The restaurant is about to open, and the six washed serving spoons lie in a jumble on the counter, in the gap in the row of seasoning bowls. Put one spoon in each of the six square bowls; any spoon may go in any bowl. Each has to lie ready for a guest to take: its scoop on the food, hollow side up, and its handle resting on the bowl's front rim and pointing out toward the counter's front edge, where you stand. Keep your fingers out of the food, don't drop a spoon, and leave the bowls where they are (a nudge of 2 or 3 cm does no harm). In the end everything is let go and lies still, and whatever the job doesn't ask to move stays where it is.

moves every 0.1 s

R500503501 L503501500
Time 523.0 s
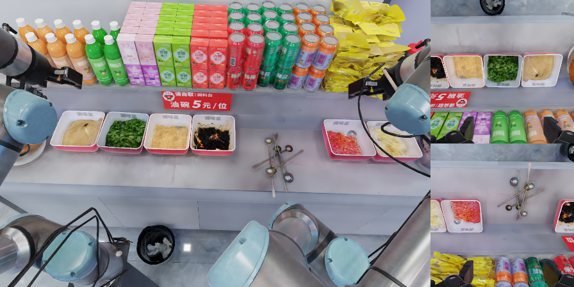C556 R597630380500588548400499501088 L395631386502587549400500504088

R500506502 L505503501
R499512503500501502500 L510506502
R499516504 L514508503499500500500
R498520505499502503500 L518510504
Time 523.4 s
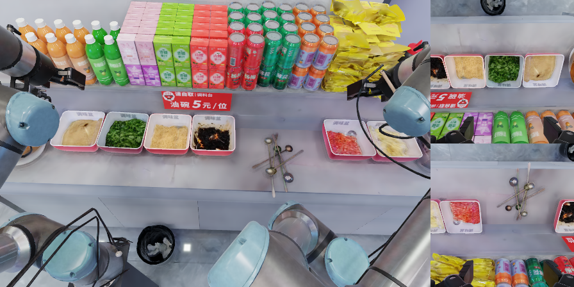C556 R597632380499588548400498502088 L397632386502587549400500504088

R498522506499502503500 L520511504498501500500
R498523507499502503500 L521512504
R498524507499502503500 L522512504
R498524507499502503500 L522513504498501501500
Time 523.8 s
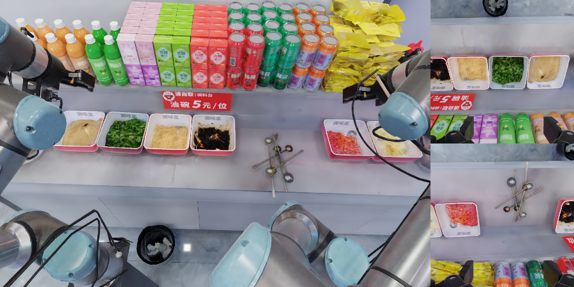C556 R597638382498588548400495504088 L402634387502588547400500505088

R498523507499502503500 L521512504
R498523507499502503500 L521512504498501501500
R498524507499502503500 L521513504
R498524507499502503500 L521513504498500501500
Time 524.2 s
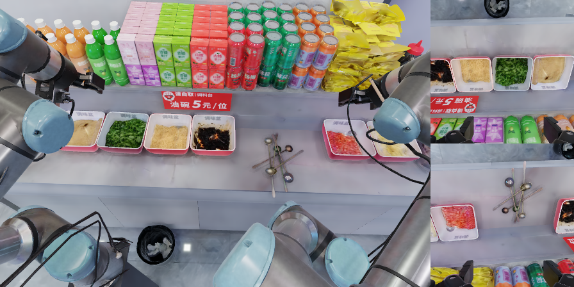C556 R596643384496588547400493505088 L407637388502589546400500505088

R498524507499502503500 L521513504498500501500
R498524507499502503500 L521513504498500501500
R498524507500502503500 L521513504498501500500
R498524507500501503500 L522513504498501500500
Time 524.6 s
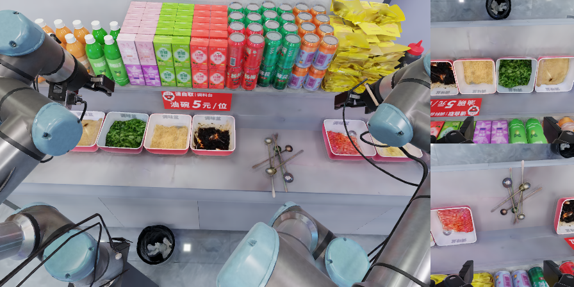C556 R596649385495588547401491507088 L412640389502589545400499505088

R498524506500501503500 L521512504
R498524506499501503500 L521512504498501500500
R498524506499502504500 L521512504
R498524507499502504500 L521512504498501501500
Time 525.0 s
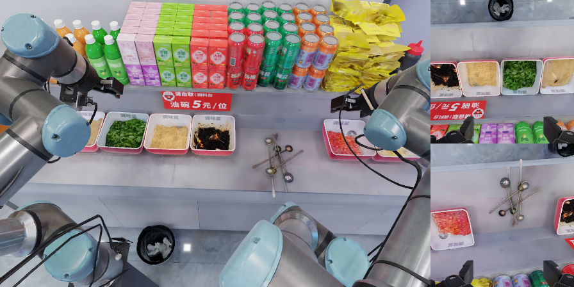C556 R596654386493588546401488508088 L417643390502590544400499506088

R498524507499502504500 L522512505
R498524507499502503500 L522512505498500501500
R497524507499502503500 L522513505
R497524507499502503500 L522513504498500500500
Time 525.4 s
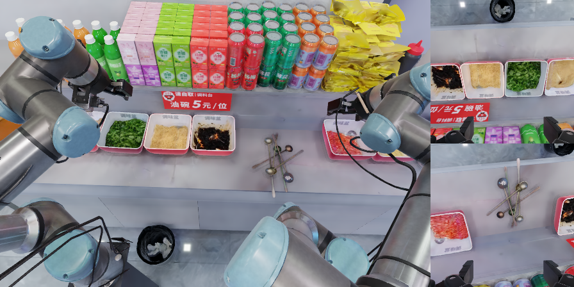C556 R595660388492588546402485510088 L423646391502591542400499507088

R497523506499502503500 L521512504
R498524506499502503500 L521512504498501500500
R498524506499502503500 L521512504
R498524507499502503500 L521512504498501501500
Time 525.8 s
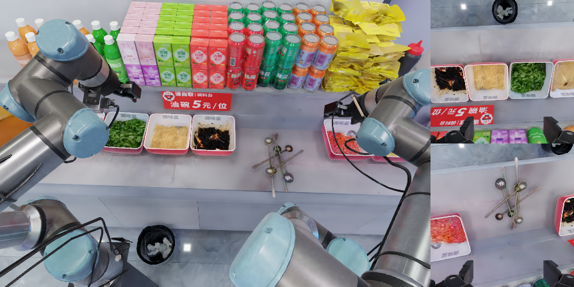C556 R595666390490589545402483512088 L428648391502591541400499507088

R498524507499502503500 L522513504
R498524507499502503500 L522513504498501501500
R498524507499502503500 L522513504
R497524507499501503500 L522513505
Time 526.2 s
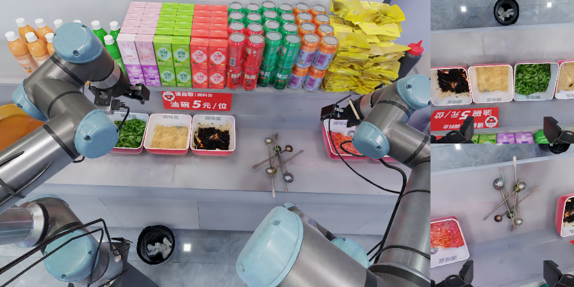C556 R595671391489589545403481514088 L433651392502592540400498508088

R497524506499501503500 L521512504498501500500
R497524506499501503500 L521512504
R498524506499502503500 L521512504
R498524506499502503500 L522512504498501500500
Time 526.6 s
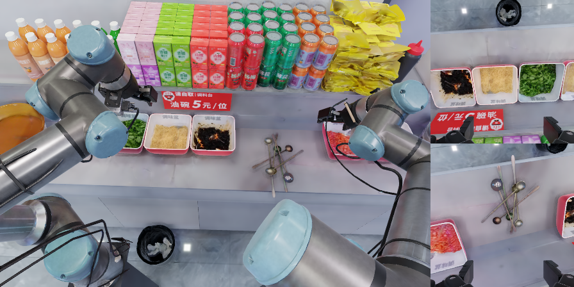C556 R594677393487589544404479515088 L438654393502592538400498508088

R498524507499502503500 L522512504
R498524507499502503500 L522512504498500500500
R497524507499502503500 L522512504498500500500
R497524507499502503500 L522512504
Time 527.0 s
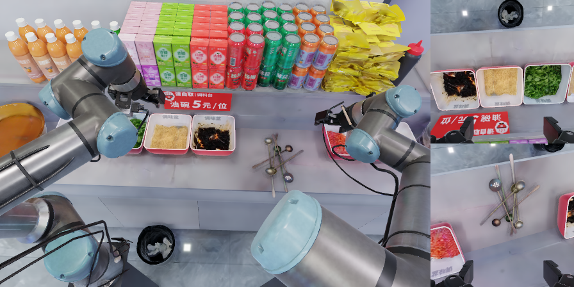C556 R594682394486589544404476517088 L443657394502593537400498509088

R497523506499502503500 L521511504498501500500
R498518505 L517508504
R498516504 L516507503
R498515504499501502500 L515506503
